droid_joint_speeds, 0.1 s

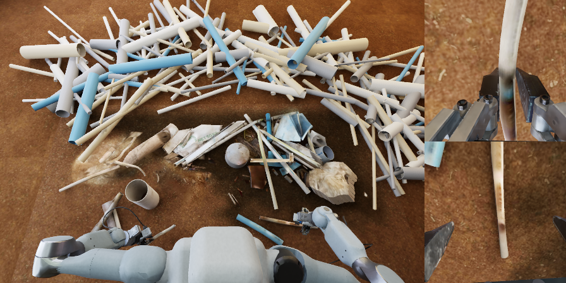R joints -130 16 54 102 -8 -13 -46, 174 -508 161, 1 0 -100, 99 -17 1, 100. L joints 0 -4 111 -98 -40 -5 15, 96 372 102, 1 -39 -92, -85 -49 20, 17. Camera 77 30 1567, 41 -1 -91, -1 -100 1

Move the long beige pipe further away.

[0.00, 0.00, 0.00, 0.00, 0.00, 0.00, 0.00, 0.01, 0.24, -0.53, 0.12, 0.42, -0.30, -0.26, -0.19, 1.00]
